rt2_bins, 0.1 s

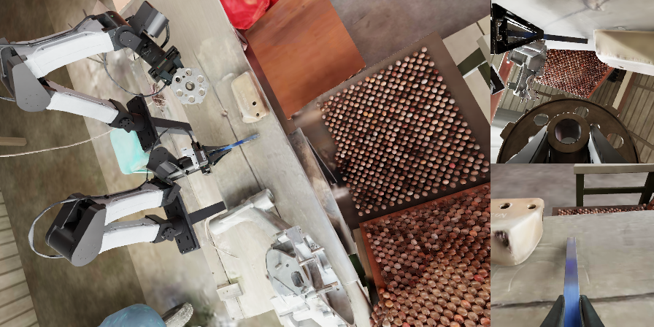R 299 -46 41, 93 0 -36, -1 -100 -1, 10. L 301 153 121, 33 -88 -34, 81 45 -38, 26. Camera 620 -201 704, -39 12 -91, 83 -38 -40

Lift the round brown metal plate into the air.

0 128 128 128 128 127 128 242 128 128 128 128 128 128 255
